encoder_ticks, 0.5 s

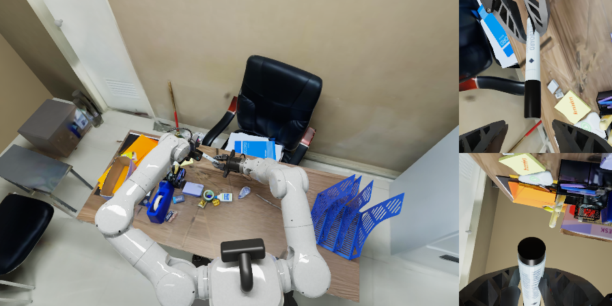R joints -160 92 99 -76 -36 47 -32, 575 84 195, 42 87 -25, -91 40 -13, 17. L joints -31 -46 25 -86 -11 -2 -59, 576 166 294, 48 -20 -86, -62 61 -49, 37. Camera -91 33 1284, 54 -3 -84, -8 -100 -2
232,3090,3170,1187,1640,2588,1683,17,1696,1527,2331,1071,1926,2022,1381,37

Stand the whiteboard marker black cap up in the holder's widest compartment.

232,3090,3170,1187,1640,2588,1683,0,1741,1495,2342,1108,1941,2019,1420,38
